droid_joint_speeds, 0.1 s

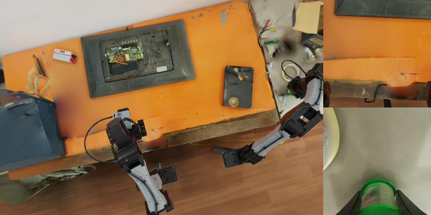R joints -52 127 98 -63 0 15, 258 -555 21, -1 3 -100, -92 -39 0, 34. L joints 13 76 97 -84 5 12, 271 278 304, 47 2 -88, 0 -100 -2, 98. Camera 185 155 1408, 11 -3 -99, -25 -97 0

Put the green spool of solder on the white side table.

[0.00, 0.02, 0.03, -0.02, 0.00, 0.00, 1.00, 0.00, 0.00, 0.00, 0.00, 0.00, 0.00, 0.00]
